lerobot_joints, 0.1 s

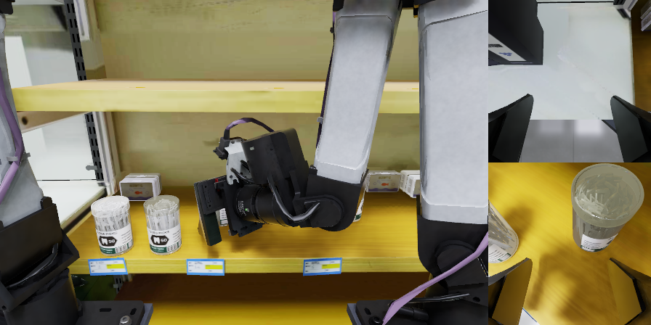R joints 60 99 14 66 21 7, 221 47 37, 74 59 -32, 63 -78 1, 87. L joints 76 88 81 -64 53 66, 189 505 230, 83 0 -56, 0 -100 0, 87. Camera -247 5 298, 95 0 -30, 0 -100 -1
{"right_j1.pos": 60.2, "right_j2.pos": 99.4, "right_j3.pos": 13.8, "right_j4.pos": 65.7, "right_j5.pos": 20.7, "right_j6.pos": 7.1, "right_grip.pos": 100, "left_j1.pos": 75.5, "left_j2.pos": 87.7, "left_j3.pos": 80.8, "left_j4.pos": -63.7, "left_j5.pos": 53.0, "left_j6.pos": 66.0, "left_grip.pos": 100}

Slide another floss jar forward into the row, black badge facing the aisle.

{"right_j1.pos": 60.5, "right_j2.pos": 99.0, "right_j3.pos": 13.1, "right_j4.pos": 65.0, "right_j5.pos": 22.1, "right_j6.pos": 7.7, "right_grip.pos": 100, "left_j1.pos": 75.5, "left_j2.pos": 87.7, "left_j3.pos": 80.8, "left_j4.pos": -63.7, "left_j5.pos": 53.0, "left_j6.pos": 66.0, "left_grip.pos": 100}
